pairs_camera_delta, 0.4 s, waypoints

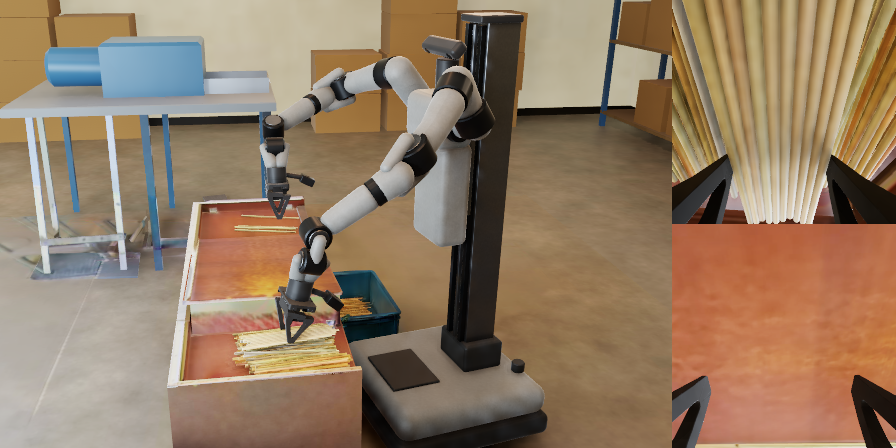R -169 -35 2099, 3 97 23, 14 22 -97, 89. L -110 248 1641, -25 94 25, 32 32 -89, 59. Camera 857, 0 -94 -34

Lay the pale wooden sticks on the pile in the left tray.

R: position x=-1 y=+0 z=-1 rotation rx=-0.4 ry=+0.1 rz=+0.8 grip=+1 | L: position x=+1 y=+9 z=+4 rotation rx=+0.1 ry=-0.3 rz=+0.1 grip=-6
